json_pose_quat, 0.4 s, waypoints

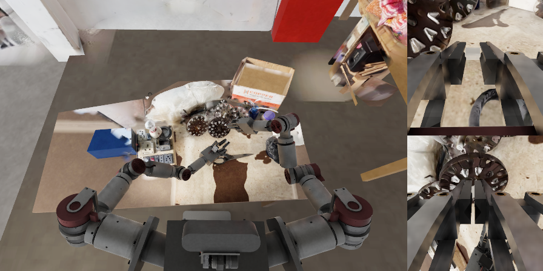R 540 -118 146, 41 45 -79, -44 -67 -60, 3. L 488 -104 26, 66 -65 -37, -70 -71 1, 16. Camera -2 38 1191, 42 0 -91, 0 -100 1
{"right": {"position": [0.540, -0.118, 0.146], "rotation": [0.291, -0.903, 0.285, -0.135], "gripper": 0.003}, "left": {"position": [0.488, -0.104, 0.026], "rotation": [0.217, 0.766, -0.311, 0.519], "gripper": 0.016}}

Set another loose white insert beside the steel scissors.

{"right": {"position": [0.544, -0.116, 0.144], "rotation": [0.291, -0.903, 0.286, -0.134], "gripper": 0.000}, "left": {"position": [0.488, -0.104, 0.022], "rotation": [0.217, 0.766, -0.313, 0.519], "gripper": 0.014}}
